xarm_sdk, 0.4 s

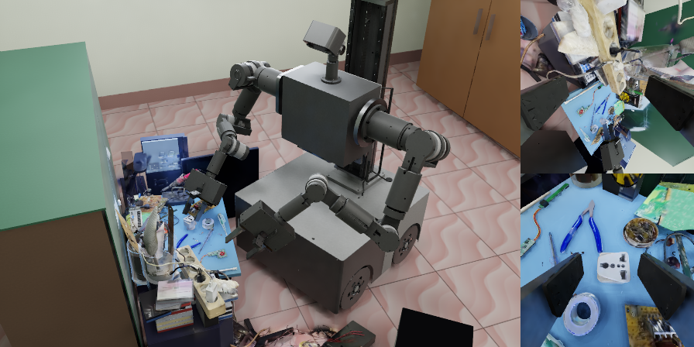R 473 -304 64, 67 6 -74, 7 -100 -1, 56. L 585 88 224, 55 -50 -67, 49 -45 74, 86. Base. Camera 1393 987 1324, -58 -58 -56, -71 71 0
right.set_servo_cartesian([473.2, -304.4, 63.7, -179.4, -42.3, 3.9])
right.set_gripper_position(555)
left.set_servo_cartesian([585.3, 87.8, 224.1, 131.9, -0.2, 47.6])
left.set_gripper_position(848)
base.move(0.0, 0.0, 0.0)

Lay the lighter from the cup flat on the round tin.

right.set_servo_cartesian([508.3, -275.1, 142.8, -180.4, -53.1, 4.1])
right.set_gripper_position(510)
left.set_gripper_position(850)
